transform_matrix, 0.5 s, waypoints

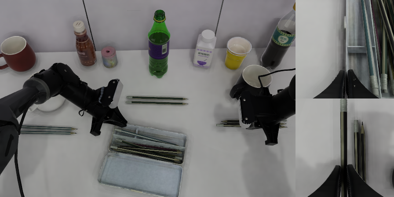R 348 -264 57, 15 23 -96, 99 -4 14, 6. L 372 81 28, -15 -65 -75, -98 21 2, 2. Camera 5 1 713, 55 1 -84, 0 -100 -1
right matrix: 0.004 0.989 0.146 0.348 0.972 -0.038 0.231 -0.264 0.234 0.141 -0.962 0.057; gripper: 0.006
left matrix: -0.143 -0.978 -0.150 0.372 -0.733 0.207 -0.648 0.081 0.665 0.018 -0.747 0.028; gripper: 0.002

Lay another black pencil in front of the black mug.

right matrix: -0.013 0.990 0.138 0.355 0.973 -0.019 0.232 -0.289 0.232 0.137 -0.963 0.031; gripper: 0.000
left matrix: -0.143 -0.978 -0.154 0.372 -0.738 0.209 -0.642 0.081 0.660 0.022 -0.751 0.028; gripper: 0.000
